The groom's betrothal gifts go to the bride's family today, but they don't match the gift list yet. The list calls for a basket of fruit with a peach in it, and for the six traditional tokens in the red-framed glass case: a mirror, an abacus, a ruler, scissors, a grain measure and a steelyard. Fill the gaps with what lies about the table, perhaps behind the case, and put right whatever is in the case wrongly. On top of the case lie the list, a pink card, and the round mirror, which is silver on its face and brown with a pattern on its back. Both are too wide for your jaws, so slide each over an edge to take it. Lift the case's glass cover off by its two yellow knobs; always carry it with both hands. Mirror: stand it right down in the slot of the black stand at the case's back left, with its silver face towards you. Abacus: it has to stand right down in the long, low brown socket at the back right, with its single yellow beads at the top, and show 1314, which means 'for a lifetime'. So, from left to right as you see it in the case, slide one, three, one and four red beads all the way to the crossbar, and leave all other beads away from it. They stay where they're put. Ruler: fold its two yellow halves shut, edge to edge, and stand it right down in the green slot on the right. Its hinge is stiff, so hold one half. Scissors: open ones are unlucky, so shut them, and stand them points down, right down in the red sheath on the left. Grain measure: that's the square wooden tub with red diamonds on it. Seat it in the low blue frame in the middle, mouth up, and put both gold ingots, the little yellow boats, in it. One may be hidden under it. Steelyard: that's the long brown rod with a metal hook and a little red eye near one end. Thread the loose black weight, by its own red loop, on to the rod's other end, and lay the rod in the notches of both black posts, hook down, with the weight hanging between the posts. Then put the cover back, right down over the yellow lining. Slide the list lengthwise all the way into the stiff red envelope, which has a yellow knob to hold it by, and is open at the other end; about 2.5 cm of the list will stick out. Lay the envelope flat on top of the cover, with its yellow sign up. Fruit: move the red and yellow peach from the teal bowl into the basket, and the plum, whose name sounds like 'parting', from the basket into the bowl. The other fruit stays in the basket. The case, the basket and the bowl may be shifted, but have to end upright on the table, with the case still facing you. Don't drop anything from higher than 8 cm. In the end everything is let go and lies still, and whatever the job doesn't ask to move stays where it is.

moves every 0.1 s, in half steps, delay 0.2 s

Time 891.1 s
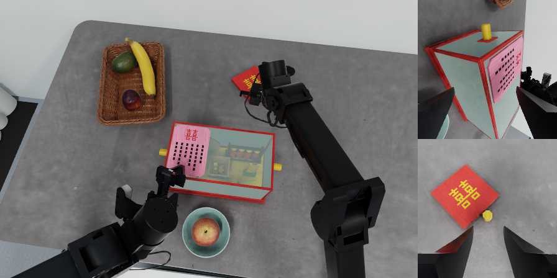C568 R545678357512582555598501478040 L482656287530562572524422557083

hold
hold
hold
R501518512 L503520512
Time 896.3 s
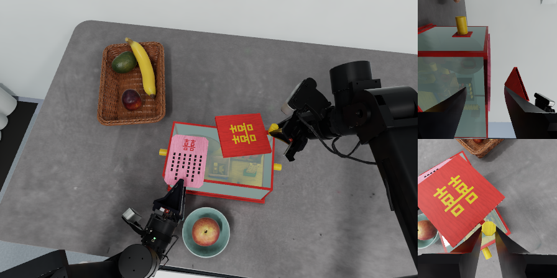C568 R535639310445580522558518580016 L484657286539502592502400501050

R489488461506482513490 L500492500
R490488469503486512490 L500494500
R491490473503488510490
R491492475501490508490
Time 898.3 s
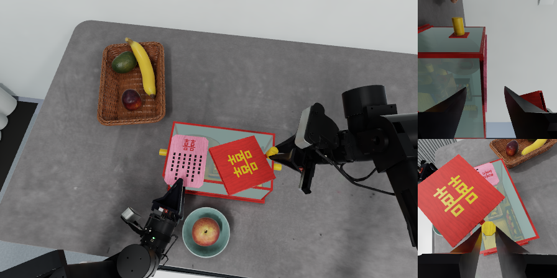C568 R531634295431570514537518591016 L483656286539501592501400500050

L502500504
L503500506
L502500504
hold
L502504502500500500460
L502504502500500500460
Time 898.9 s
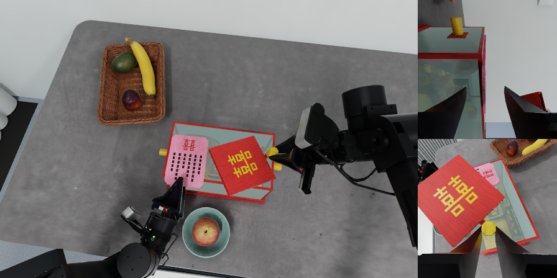C568 R531634295430570514537518591016 L484655287539500592501400500050

L500500500500500500464
L500498500500500500483
hold
hold
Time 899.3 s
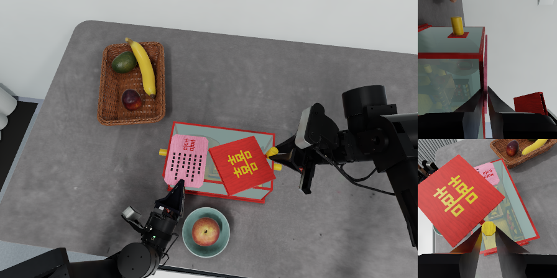C568 R531634295430570514537518591016 L484656287539500592501400500003

hold
L499480494
L497460490500502502497
L508454501499508512497
L520464514497514525497
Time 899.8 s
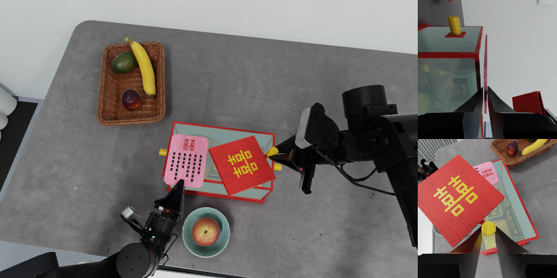C568 R531634295430570514537518591016 L484653287539500592500400500003

L531476525496524533497
L531482529494528537497
L527482527492532537497
L523480524490534533497
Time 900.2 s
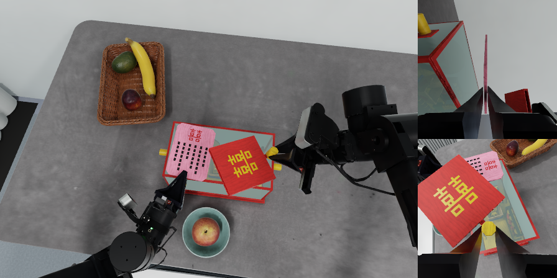C568 R531634295430570514537518591016 L487644290547506588512401500003

L512484517488536532497
L505484511487536528497
L496482502487538524497
L489480495484540520497
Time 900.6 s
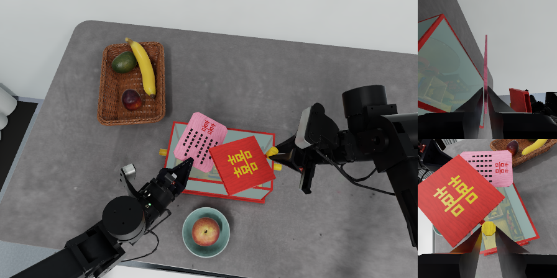C568 R531634295430570514537518591016 L490640295562522576532405502003

L480476482482540514497
L475476473481540510497
L467472458480540502497
L462470448480540498497
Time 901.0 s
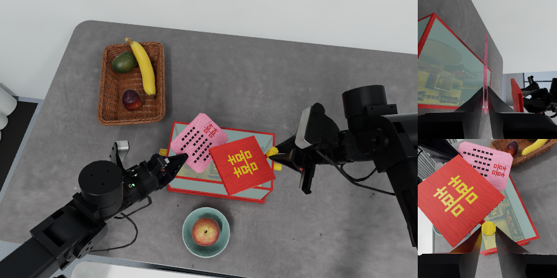C568 R531634295430570514537518591016 L487637296573535559542409503003

L463464438483538490497
L464462434484536486497
L474468449488526487497
L478466450492522483497
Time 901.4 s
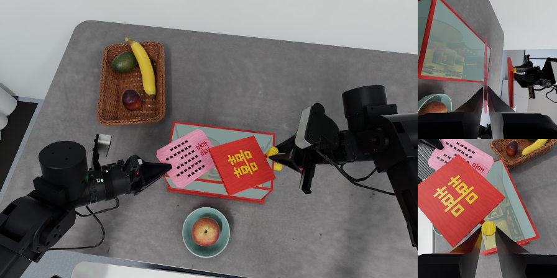C568 R531634295430570514537518591016 L479631286585540533541409506003

L478464450494518481497
L480462450494518481497
L486474465495514489497
L493476471497512488497
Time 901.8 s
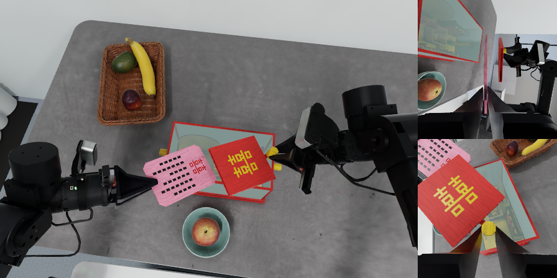C568 R531634295430570514537518591016 L474626278593533519532406508003

L495474472501510488497
L497474474501508488497
L498482482499506492497
L505492493499504494497
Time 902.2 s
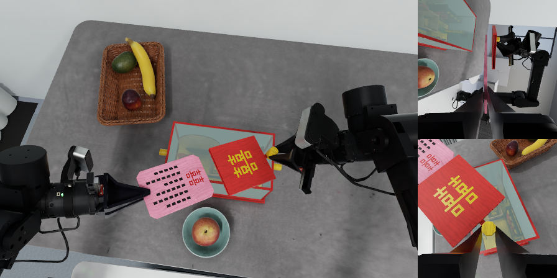C568 R531634295430570514537518591016 L472622273596527513526404510003

L512496499
L516494502
L517494506
L515496508
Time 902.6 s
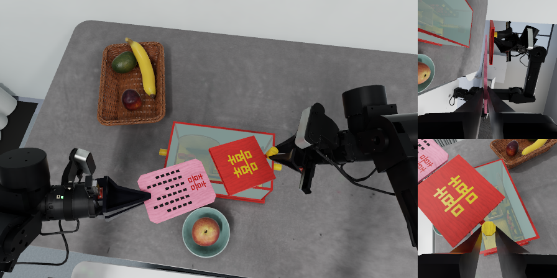C568 R531634295430570514537518591016 L473622271597524510523403510003

L511496507
L506494503
L502494502
L502494502
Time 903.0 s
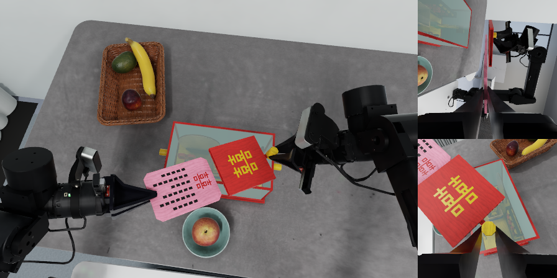C568 R531634295430570514537518591016 L475622272597524510523403510003

L500494502
L500494500
L500496500
L500496502
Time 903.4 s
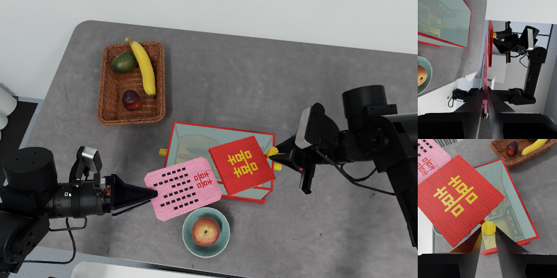C568 R531634295430570514537518591016 L476622272597524510523403510003

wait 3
L502494504
L503490506
L505492507
L509496507500502500497
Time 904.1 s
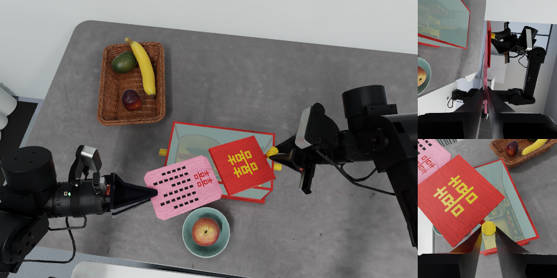C568 R531634295430570514537518591016 L476620273597523511522403509003

L506500503
hold
hold
hold
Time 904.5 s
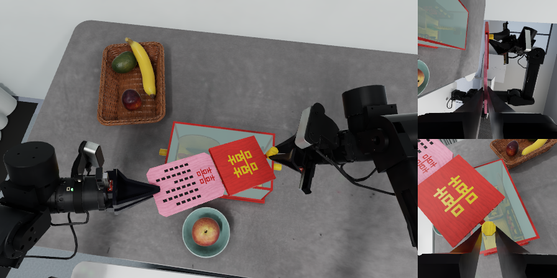C568 R531634295430570514537518591016 L477620274597523510523403509003

L502500500
L504500502
L504502504
L504502504
L506504503
L506504501
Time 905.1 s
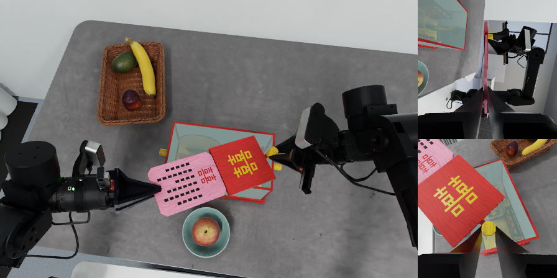C568 R531634295430570514537518591016 L477620274597523510522403509003

L508506503
L513506505
L509504505
L502502504
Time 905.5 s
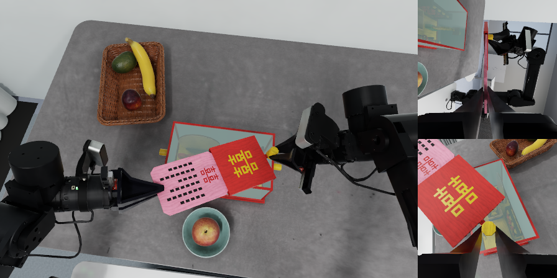C568 R531634295430570514537518591016 L479620274597523510523403509003

hold
hold
L515506506
L530510513
L538510518
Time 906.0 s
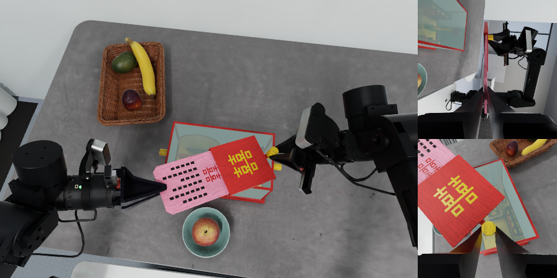C568 R531634295430570514537518591016 L480620275597523510523403509003

L540510517
L541510519
L539510520
L538510518
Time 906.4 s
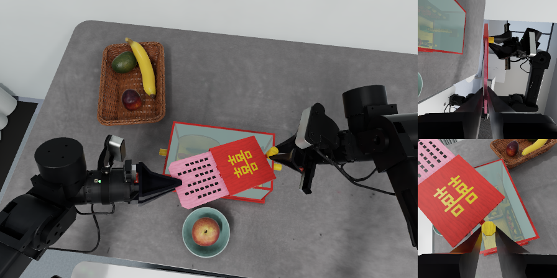C568 R531634295430570514537518591016 L487622278597524509523403509003

L538508518
L524504513
L519502512
L521502512
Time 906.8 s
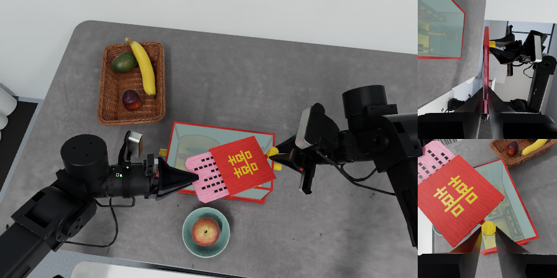C568 R531634295431571514537518591016 L494625280597524509523403509003

L523504511
L513502509
L511502507
L513502507
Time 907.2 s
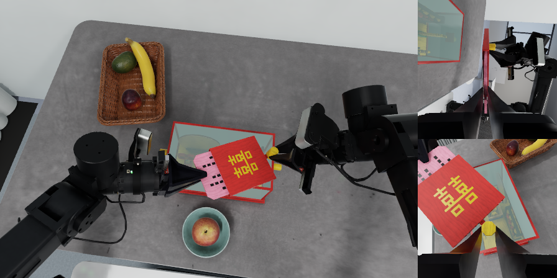C568 R531634295431571514537518591016 L498625282597524509523403509003

L513502507
L513500507
L513502509
L513502507
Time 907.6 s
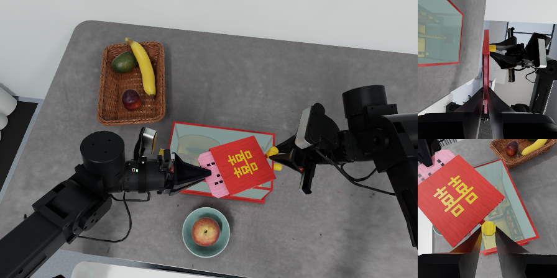C568 R531634295430570514537518591016 L500626283597524509523403509003

L507502505
L504500504
hold
hold
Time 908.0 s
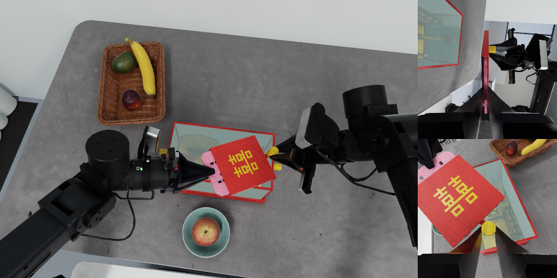C568 R532634295431571515537518591016 L501626284597524509523403509003

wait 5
L500498500500502500515
L500498500500502500515
L500500500500502500511
R509504505 L498504498
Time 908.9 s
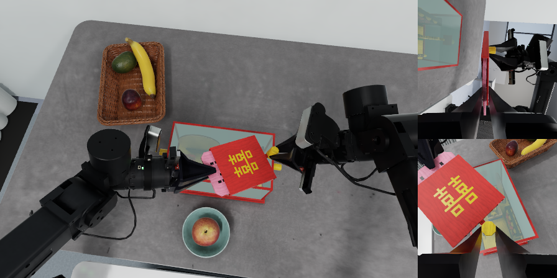C568 R531634295430570514536518591017 L502626284597524509523403509011

R509504505 L498504498
R509504505 L498504496
R506504503 L498504498
R504502504 L473498497
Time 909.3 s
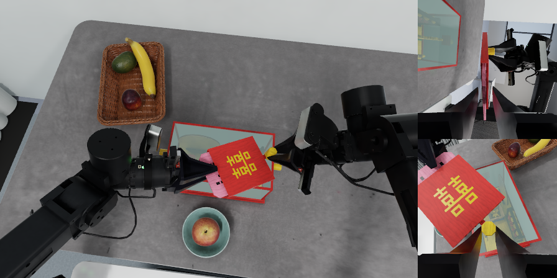C568 R531634295430570514536519591017 L502626284597524509523403509017

L451492496
L449488494
L457492491
L483508494491498505540
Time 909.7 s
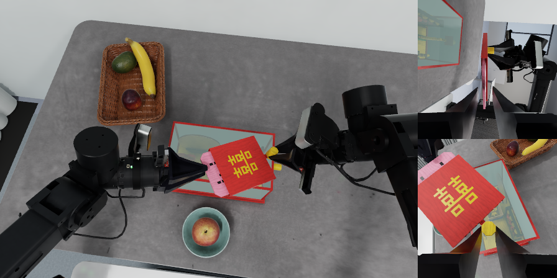C568 R531634295430570514537518591017 L496624284597523509523403509017

L506518497483496510540
L522530501472492517540
L527536503466488520538
R493516509503506494490 L526544499465486524525
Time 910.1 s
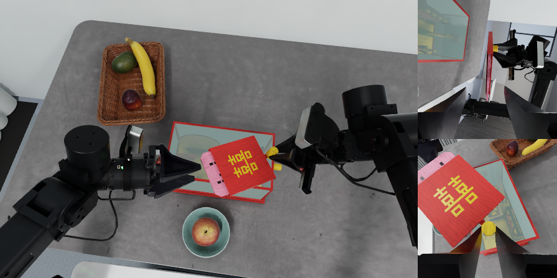C568 R531634295430570514537518591017 L494626283596528508526405515056

R486530518505512487490 L524546497465486526510
R475548527506522481490 L522546495465486526500
R472554535505528477490 L519548492467486528500
R481534528504520485490 L509532495478490519500
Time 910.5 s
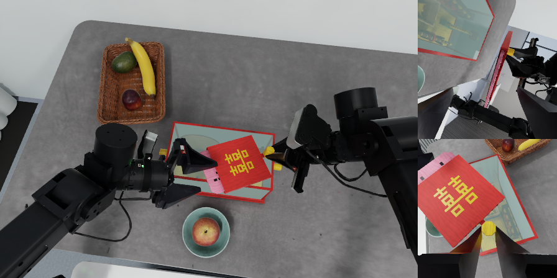C568 R530639297435574518542514590016 L499633283590543507538415536087

R485528526505520487490 L507532493480488520500
R483538526504522485490 L511538489477486527500
R480540522504518485490 L512548481474486533500
R486532522505516487490 L508552479472484535500
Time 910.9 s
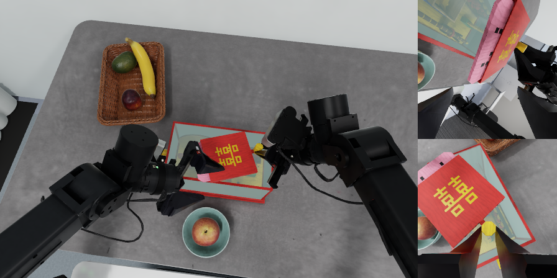C568 R526646302447580528554506584016 L502640281583556505547427550087

R494526515503512494490 L503552477474484537500
R495522509502506498490 L501550476476484539500
R498520504 L495550472481484541500
R498520504 L491548471483484540500
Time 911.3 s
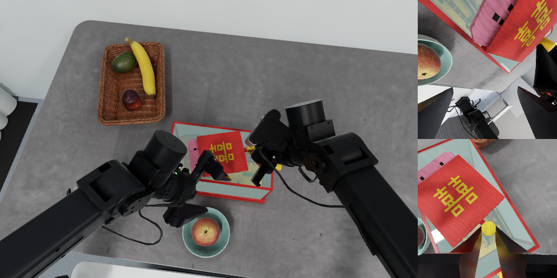C568 R524652305455583533560501580017 L504648277569573500556447563087

R498514502 L487546471485484542500
R498506502 L484544470487484544500
L480540468491484545500
L474538469493486545500
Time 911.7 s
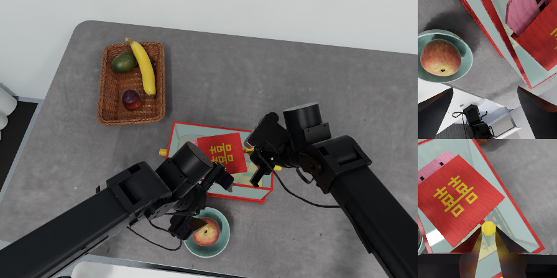C568 R524655305455583533560501580017 L504656271550587496562467572087

L478524482496490533500
L476520485499490530500
L478518484501490530500
L478520480500492532500
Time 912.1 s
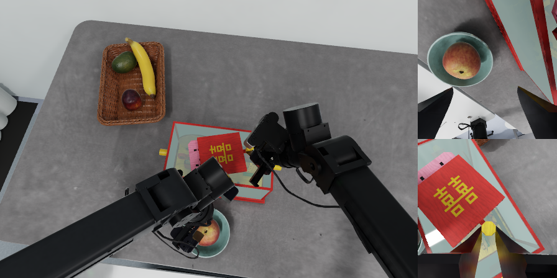C568 R524655305455583533560501580017 L502661266530595495563483576087

L481514488501492522500
L479510490502494520500
L479510490503494522500
L479510488503494524500
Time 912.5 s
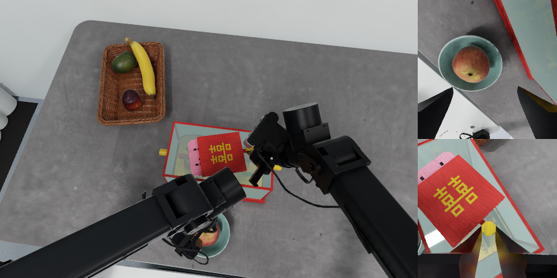C568 R524655305455583534561501579017 L501663264519598497563491577087

L479510490503494522500
L479508490504494520500
L479506490505496522500
L481504494502496518500
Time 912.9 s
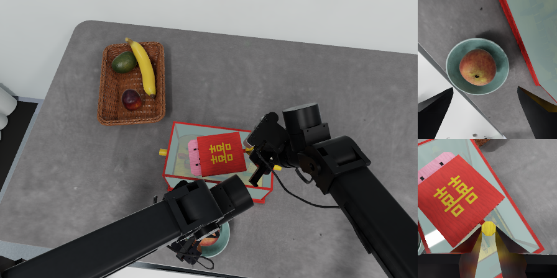C568 R524655305455583534561501579017 L499664262509600498562496578087

L484504498501496512500
L486504500501496508500
L486504502501498508500
L488504501501498508500
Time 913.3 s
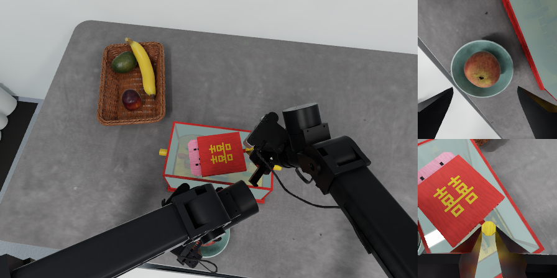C568 R524655305455583534561501579017 L498665261503600499562498578087

L488504501501498508500
L490502501
L494500501
hold
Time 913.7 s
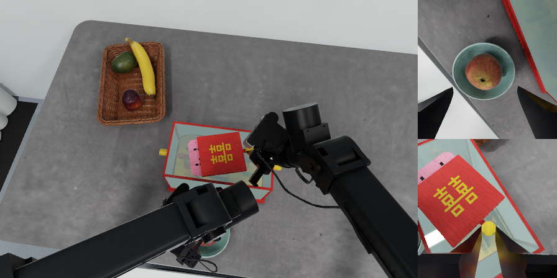C568 R524655305455583534561501579017 L497665261501600500562500579087

hold
hold
hold
R500502500500500498520 L500524498
R500502500500500498520 L502546498
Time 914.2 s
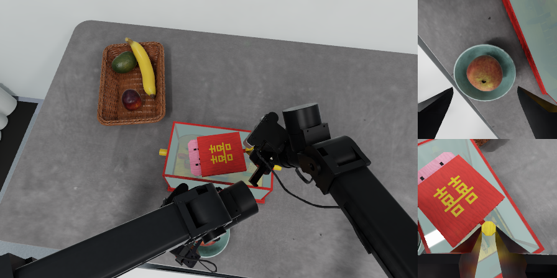C568 R524655305455583534561501579017 L497665261500600500562500579087

R500500500500500500515 L504556498
R500498504 L506554499
L506548499
L506542499
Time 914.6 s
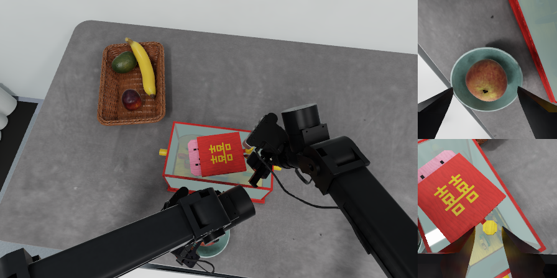C568 R524655305456583533561501579035 L496673260499600499561501579087

R513476492 L506538501
R528454483500502500500 L506536501
R545442473502508500500 L504522500
R553446470502512502500 L504508500
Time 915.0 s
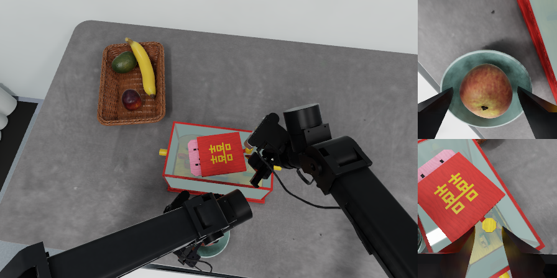C568 R525654304456583533561501579035 L496681260499600500561501579087

R549460472500512502500
R553474468498516502500 L502502500502500498471
R558478463500520502500 L502502500502500498471
R566478462500524502500 L502500500500500498483
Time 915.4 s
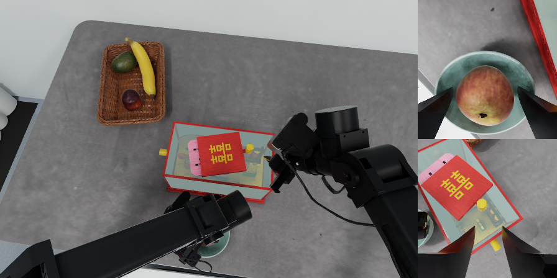C568 R535644299458582538567500574035 L497683260500600500561500579081

R544484477500518500500 L502500500500500498488
R543490473500520500500 L502500498500500500489
R552492462500524500500 L502500500500500500489
R565486454502528502500
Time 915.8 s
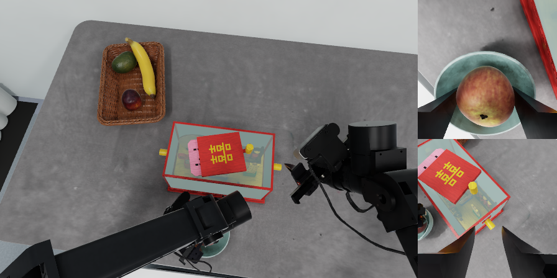C568 R544641293462582543575500566035 L497683260500600500561500579070

R543490471502520502500
R538496467502520500500
R547498456502526500500
R557494449504530502500
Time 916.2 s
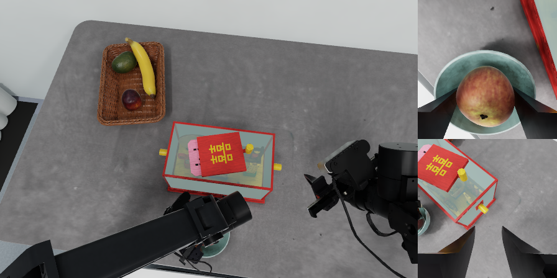C568 R554639286468581549584500554035 L497683260500600500561500579070

R554498447502530502500
R552506444502532502500
R546506446502530502500
R542508447502530502500 L498470498
